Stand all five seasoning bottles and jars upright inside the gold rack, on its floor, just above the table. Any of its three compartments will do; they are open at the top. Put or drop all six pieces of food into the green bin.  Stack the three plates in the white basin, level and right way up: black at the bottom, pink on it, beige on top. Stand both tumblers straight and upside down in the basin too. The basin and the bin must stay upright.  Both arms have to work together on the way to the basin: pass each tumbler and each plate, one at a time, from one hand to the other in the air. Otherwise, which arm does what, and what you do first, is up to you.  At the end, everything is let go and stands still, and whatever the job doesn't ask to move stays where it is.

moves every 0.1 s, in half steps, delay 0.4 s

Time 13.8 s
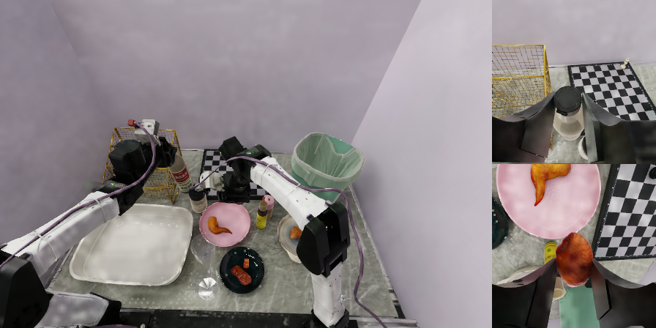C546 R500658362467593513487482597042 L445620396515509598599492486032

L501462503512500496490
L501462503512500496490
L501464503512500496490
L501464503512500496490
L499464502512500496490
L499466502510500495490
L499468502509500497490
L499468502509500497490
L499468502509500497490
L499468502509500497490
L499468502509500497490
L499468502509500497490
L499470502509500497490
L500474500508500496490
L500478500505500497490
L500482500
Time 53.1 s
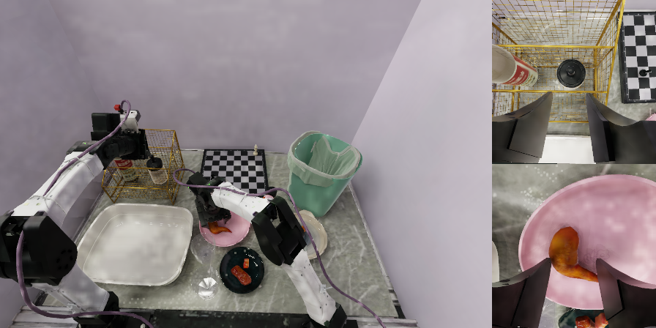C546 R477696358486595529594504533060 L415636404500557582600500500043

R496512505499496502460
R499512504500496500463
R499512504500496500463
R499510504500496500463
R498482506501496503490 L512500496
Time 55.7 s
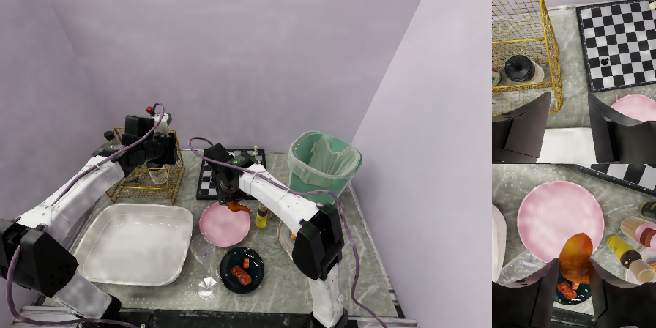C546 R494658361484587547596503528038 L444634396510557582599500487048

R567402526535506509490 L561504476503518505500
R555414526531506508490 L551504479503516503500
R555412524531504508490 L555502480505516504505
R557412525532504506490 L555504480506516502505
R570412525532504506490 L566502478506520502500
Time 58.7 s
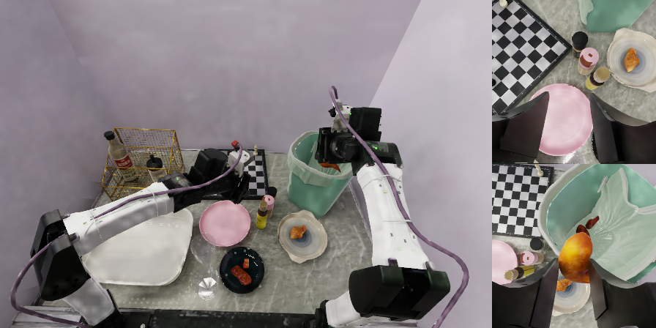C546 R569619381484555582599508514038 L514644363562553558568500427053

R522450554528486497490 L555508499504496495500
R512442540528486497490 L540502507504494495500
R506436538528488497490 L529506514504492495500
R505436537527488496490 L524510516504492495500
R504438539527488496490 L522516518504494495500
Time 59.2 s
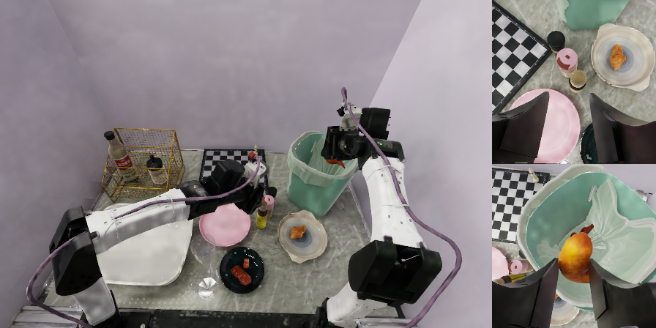C546 R574623389479552582598510519038 L523648359564553555565500424053

R506442540525490495490 L522520516503494497500
R507446536525490495490 L523524514
R507444536525490495490 L521530513
R506442532525490495490 L520530511
R506442527525490495490 L516526508
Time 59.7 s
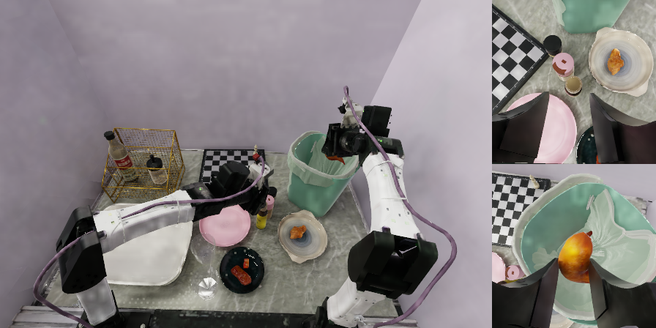C546 R575622393477550583597510521038 L525648360564552556566500425053

R503442522525492495490 L515522507
R503442518523492495490 L513522504
R503442518523492495490 L511522504
R503444518523492495490 L511522504
R503444518523492495490 L511524504
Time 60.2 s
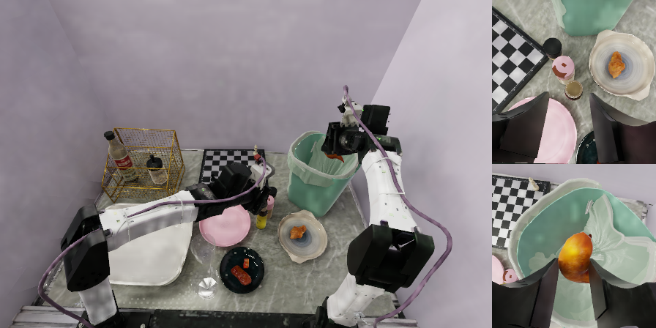C546 R576623395476550583597511522038 L526650361564551557566500425053

R503444518523492495490 L511524504
R503444518523492495490 L511524504
R503444518523492495490 L511524504
R501448515520492496490 L511524504
R501462511516494497490 L510522503
R500480506507496498490 L506516502
R499494502 L499506502
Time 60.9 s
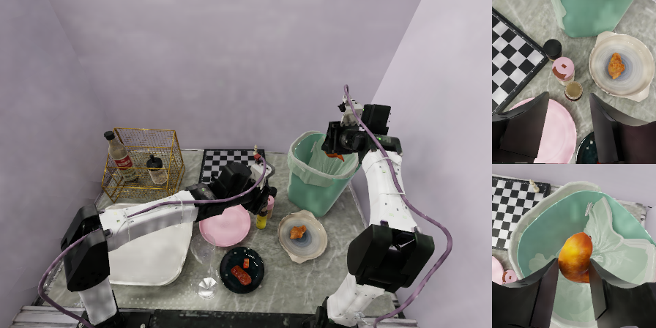C546 R576621396475547585597509523038 L527650361565550557566500425053

hold
hold
R501504498
R501504498
R501504498
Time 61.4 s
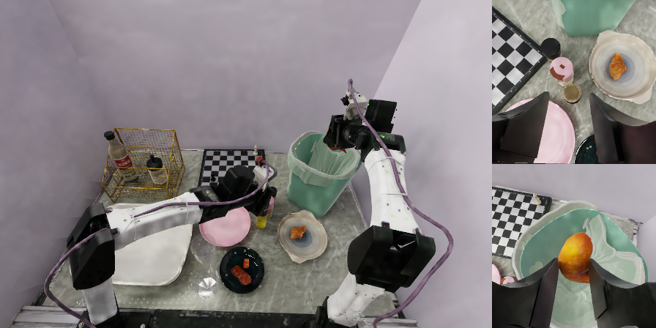C546 R576615398474541587596506526038 L528652361564551558567500426053

R501504498
R501504498
R501506498
R501506498
R499506497
R499506497
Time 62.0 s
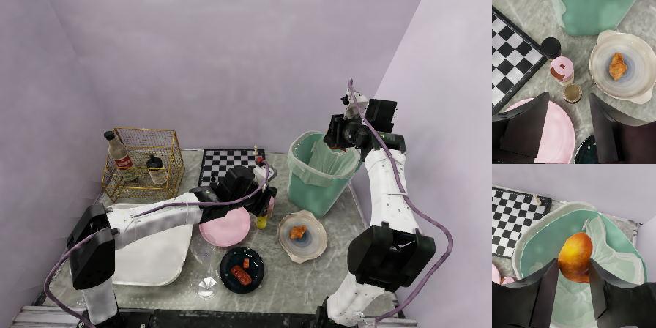C546 R576615398474541587596506526038 L528653361563551558567500426053

R501506498
R499506497 L508524501500502500500
R499506497 L516552501498504499500
R499506497 L520564504
R499506497 L521568507
R499506497 L519554506
R499506497 L517534506
R499506497 L515518505
R501506498 L513514504
R499504497497502501530 L510516501500504500460
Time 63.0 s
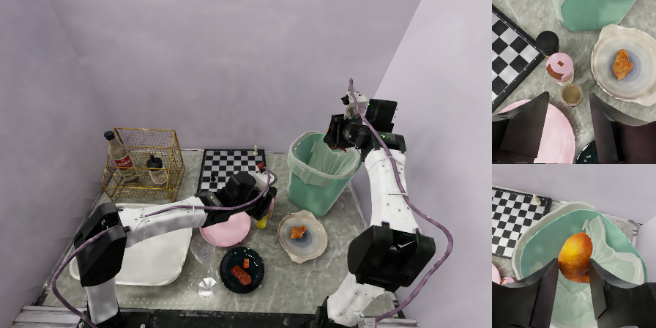C546 R576615398474541587596506526038 L529662362563553557567500426053

R501504498499502502530 L506518500499504502460
R501504498500502500529 L505518497497504503460
R501504498 L503518497497502503472
R501504498 L503518497497504503472
R501504498 L503518497497504503472
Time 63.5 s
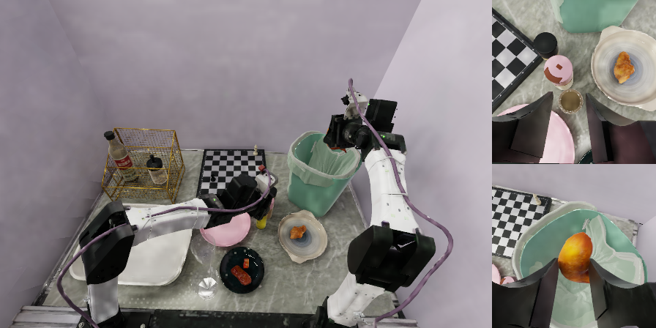C546 R576615398474541587596506526064 L531663363564550558567500426028

R501504498 L503518497
R495508482492508504500 L504486495500502500490
R488512465487516506500 L504456495503502497490
R486514447480524508500 L503428497505502491490
R485512444480524508500 L503420497507502492490
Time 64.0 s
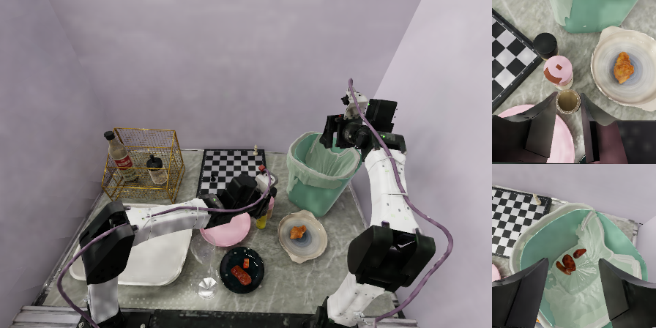C546 R576615398474541587596506526067 L531663363564550558567500426028

R482500439482526509500 L490394499508502490490
R485500438484530510500 L477368499511504487490
R485504432482534511500 L466342501514504483490
R488508446484528510500 L478344503515506480490
R493506456487524508500 L484350511518504478490
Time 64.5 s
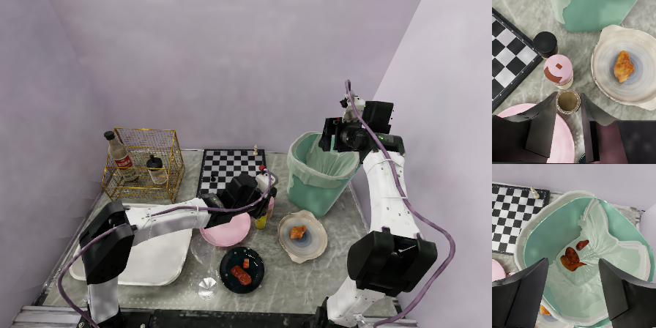C546 R574616393479546586598509519067 L530663363563552558567500426028

R495510456487526508500 L469362517516500482490
R492516449482528509500 L449374515513498487490
R485514438482532509500 L428370514509496490490
R490508442487528508500 L434372514512498489490
R493510439487530508500 L430368513514496490490
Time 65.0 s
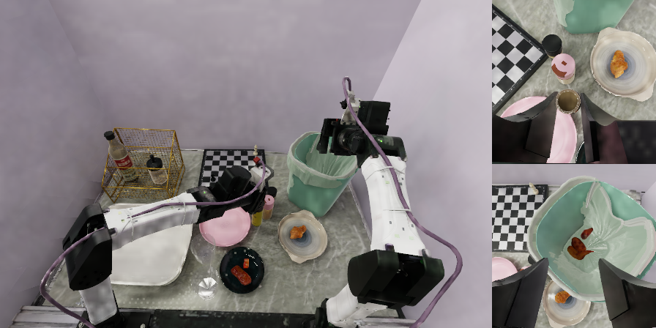C546 R572615386489551585599513505067 L526652362564551557567499426028

R495516439485534508500 L430374513511496491490
R491524436482536509500 L423378510511494493490
R494524448485530506500 L438390509511496493490
R497528446485532508500 L432394509511494493490
R499528445485534506500 L428396508510494495490
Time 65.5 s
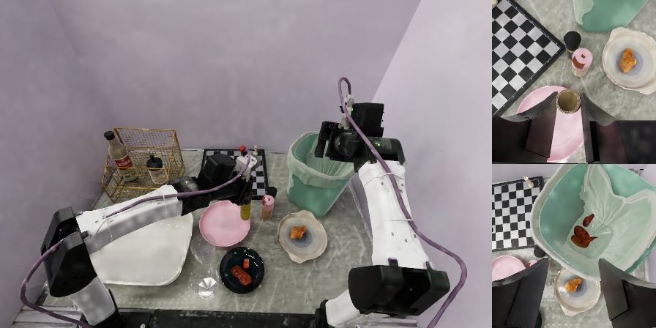C546 R569615378498556583598517492067 L513644364560553559570500429028

R495532439485536508500 L417396510509492497490
R497524451487530506500 L434402510512494496490
R502528450487532506500 L430400509513494494490
R503534453487534506500 L427404505513494494490
R499544447485538506500 L413404509512490496490
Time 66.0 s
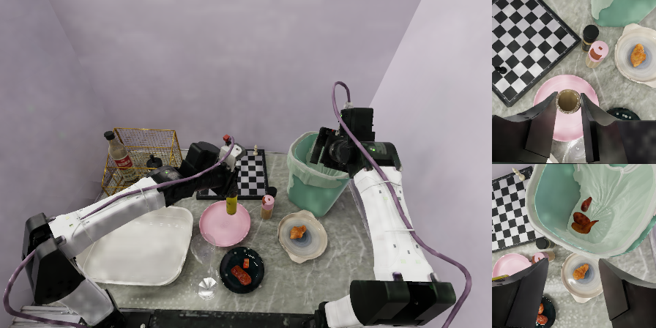C546 R565619371506562578595519477067 L500638367554557562575500434028

R500536456486530504500 L430410509513492494490
R503536459488532504500 L430408509515492494490
R507540460488534504500 L430410507515492494490
R502550454485538506500 L415412510514488496490
R505540460487532502500 L430416507515490494490
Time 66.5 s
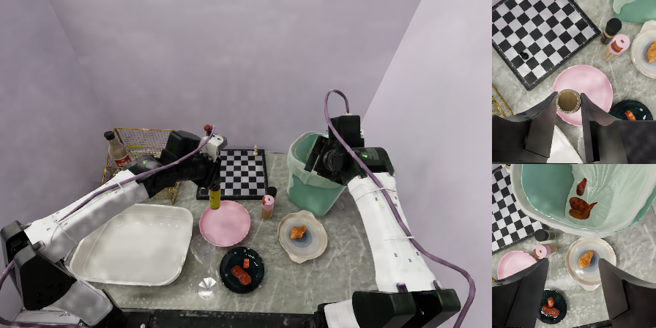C546 R562624364514567573590521463067 L485632371547559566581501441028

R506540462489532503500 L428414508516490495490
R508544463489534503500 L428416508516488495490
R507558460484538505500 L413416514516484495490
R507544466487530502500 L430420509516488495490
R508546469487532502500 L430420509518488495490
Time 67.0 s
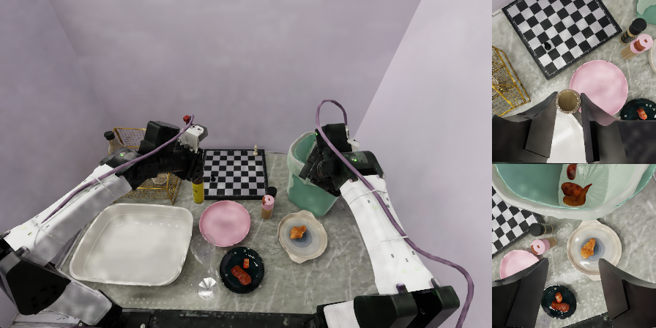C546 R561630360520572566584523450067 L473628374540560569586502448028

R509552471485534501500 L428420508518488495490
R508566469482536503500 L413420514519482494490
R509556473483530501500 L427422510521486494490
R510562476481530500500 L429422510521486494490
R509564478481532500500 L432424509521484494490
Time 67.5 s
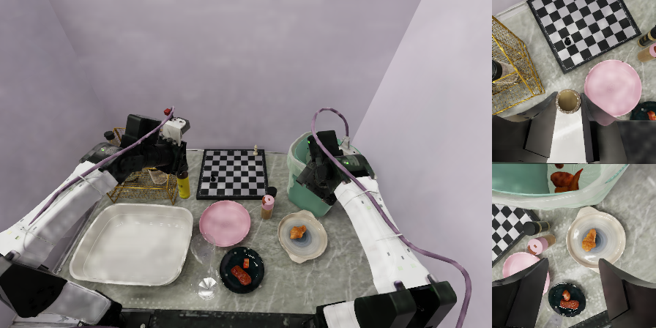C546 R559637357525577559574524437067 L459625377532561573591503458028

R508574475479534501500 L417426517521480494490
R510562476482528498500 L429428512520484496490
R510562476482530498500 L429428512520482496490
R509562478481530500500 L430430515523482495490
R507572477479534501500 L415432521523476495490
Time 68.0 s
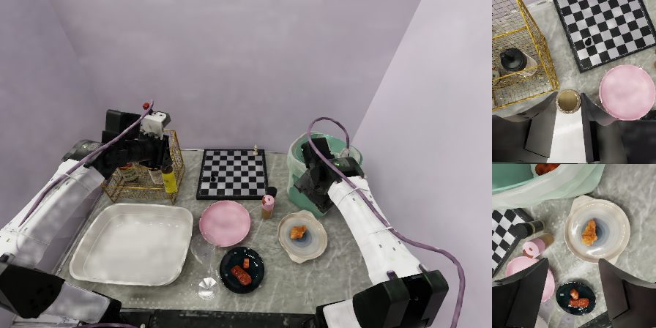C546 R559646355528582550562524425067 L444623382522560577596503471028

R510562476479528499500 L431434517523480495490
R510564476479528499500 L434440522523480495490
R508564475479530501500 L434446529523480493490
R508576475475534505500 L417452536525476494490
R508566475478528503500 L431456532523480495490
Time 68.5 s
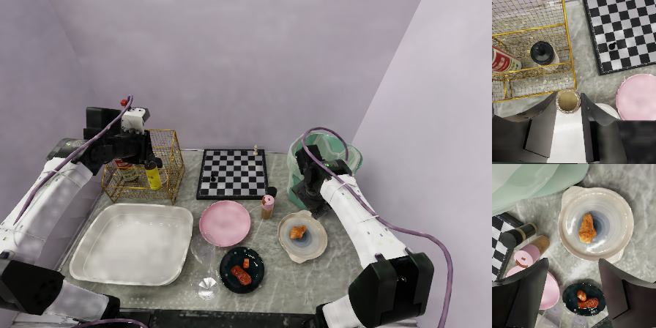C546 R558656355531587539550520416067 L428623386510559580599503486028

R508564475478528503500 L443472534518490495490
R507556477482528505500 L456484532516498497490
R509556480482526505500 L453492533513500498490
R509556480480524504500 L453496533511502499490
R509550480482522503500 L465490531512506502490
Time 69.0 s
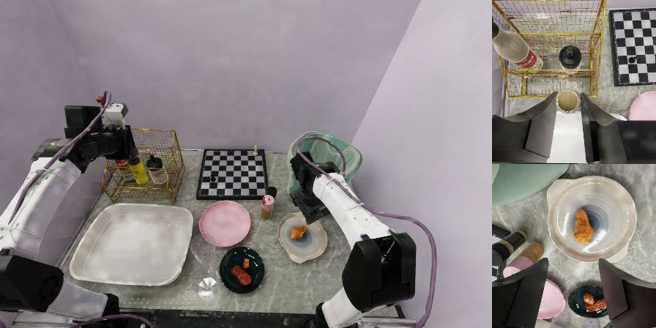C546 R558665354532590528538515409067 L415620389500555584600501499028

R506536481485516499500 L483478526514508502490
R507532479488512498500 L489476522514508502490
R507532479489510496500 L492476518514508502490
R509536478489508496500 L489480520514506502490
R509536480489508496500 L485486520512504502490
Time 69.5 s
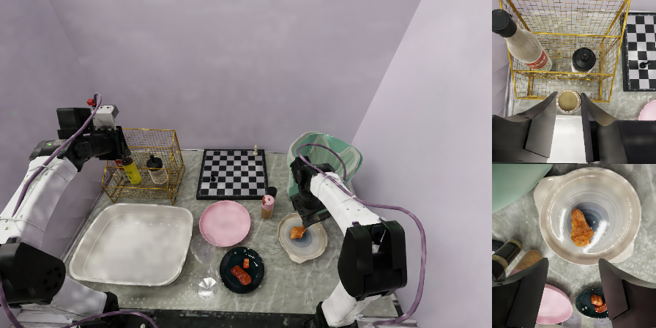C546 R558672354531593520527511404067 L406625392499556583600499502028

R509536480489506496500 L485488520512504502490
R508534482490506497500 L485486520512504502490
R509532480489506496500 L487482519512506502490
R511526478489506496500 L492474516514506502490
R511520478489506496500 L495470515514506502490
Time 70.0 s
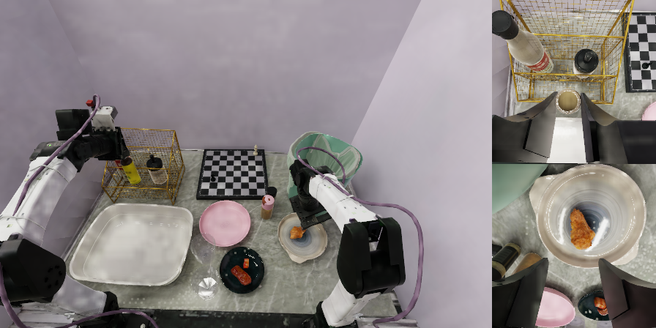C546 R558676355530593519525511404067 L405627393499556583600499501028

R512518477489506494500 L498470514514506502490
R511518474489506494500 L498470514514504502490
R511516474487506494500 L498470514514504502490
R511516474487506494500 L496470513512504502490
R513514475487506494500 L496470511512504502490
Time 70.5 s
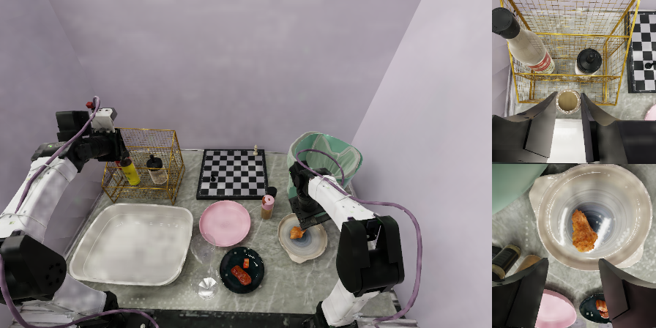C546 R557677355530593519525512404067 L404628394500556583600499501028

R513514475487506494500 L496468511512504502490
R511514474487506494500 L496470511512504502490
R511514474487506494500 L496468511512504502490
R511514474487504494500 L496470511512504502490
R513514475487504494500 L496468511512504502490
R513514475487504494500 L496468511512504502490
R511514474487504494500 L496468511512504502490
R511514474487504494500 L496468511512504502490
R513514475487504494500 L496470511512504502490
R511514474487504494500 L496470511512504502490
R511514474487504494500 L498470512512504502490
R511514474487504494500 L499472510510502503490
R513514475487504494500 L499474508510502503490
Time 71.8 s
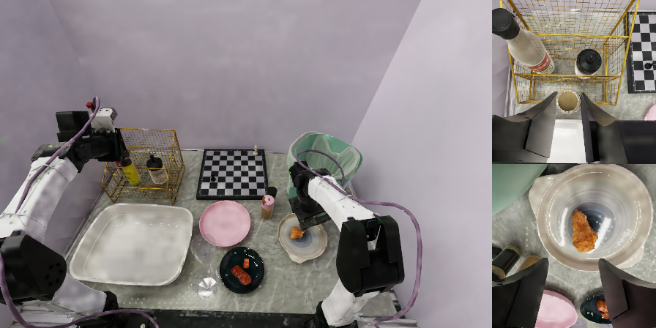C546 R557678355530593519524512404067 L404628394500555583600499501028

R511514474487504494500 L499476508510502503490
R512514477489504494500 L499476508510502503490
R511512478489504494500 L499476508508502502490
R511512478489504494500 L498476506508502501490
R511512478489504494500 L498478506508502501490
R511510478489504494500 L500478506508502501490
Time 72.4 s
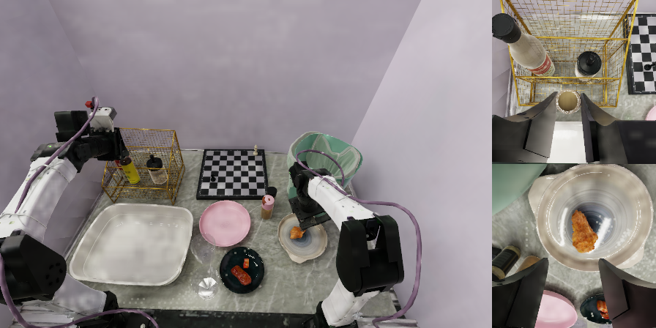C546 R557678355530593519524512404067 L404627395501554584600499500028

R511510478491504495500 L498478506508502502490
R511510478491504495500 L500478506508502502490
R511508480491504495500 L498478506508502502490
R510506482493504496500 L498478506508500501490
R509504484493502496500 L500478506508500501490
R509504484493502496500 L500478506508500501490
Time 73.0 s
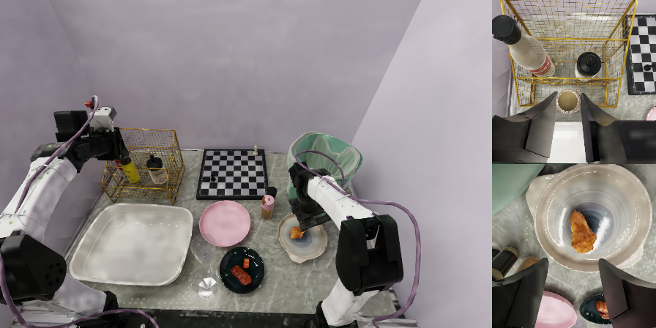C546 R558679355530594518524511403067 L404627395501554584600499499028

R509504484493502496500 L496500518508502502490
R509504484493502496500 L493524529509502505490
R509504484493502496500 L493546529507502504490
R509504484493502496500 L493564523505502504490
R514528482492504491500 L494572517
R517550480491504489500 L494570513510502503490
R516548484494502487500 L495540515511502504490
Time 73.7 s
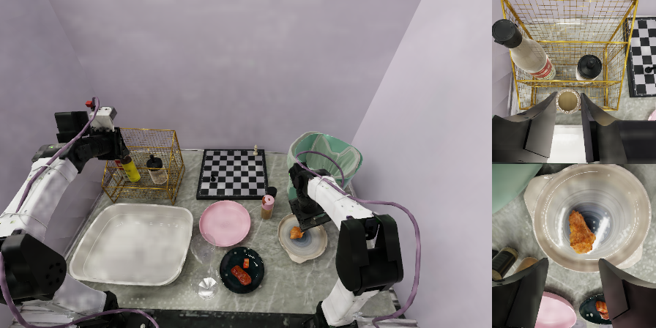C546 R558679354530594517523510403067 L403630397501552585600500499028

R511554497499502491500 L495528515513502504490
R508554509504502493500 L496520513514500502490
R506556513506502494500 L496522511512500502490
R504556514506500494500 L498522508508500502490
R503542516508500496500 L497504510510500503490
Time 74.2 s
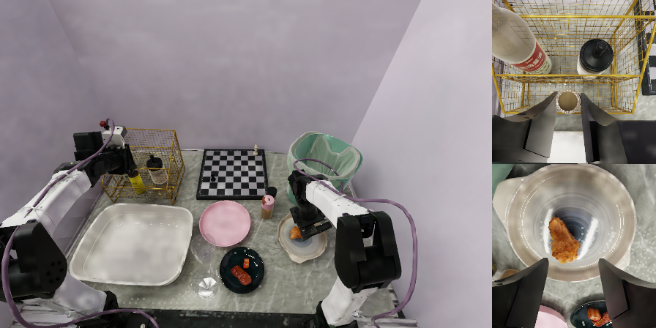C546 R560686348534594509522501403067 L403647397501555583600501498028

R502530520509500497500 L496496513510500503490
R501518521509500497500 L496508505504500501490
R503514518509500497500 L496514499498500499490
R502508513508500496460 L497514497497500501531
R503506511505500497460 L497514497497500501531
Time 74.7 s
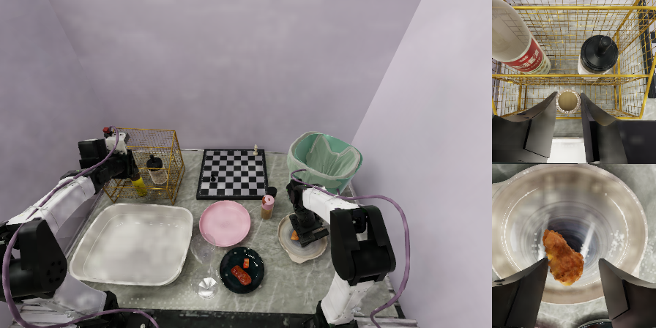C546 R561696348535593508521500402067 L403652398501553585600501498028

R504504506503500497460 L497514497497500501530
R503504503501500496460 L498518493
R503504503501498496460 L499522491492500499500
R503504503501498496460 L499524489492500499500
R503504503 L499524489492500499500
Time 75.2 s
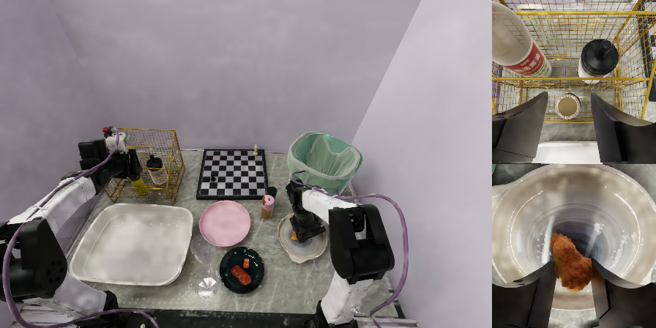C546 R560697350535593511521503402042 L403651399501550586600502498058

R502468507503500497490 L499498470487500500500
R503434511506500496490 L499472451482500498500
R504408508511498491490 L499444439482500498500
R503388511519494487490 L498408434488500498500
R506378508525492481490 L528414435494498500500
R507378504528492478490 L559442437492498499500
R509402505524494478490 L562484445487498500500
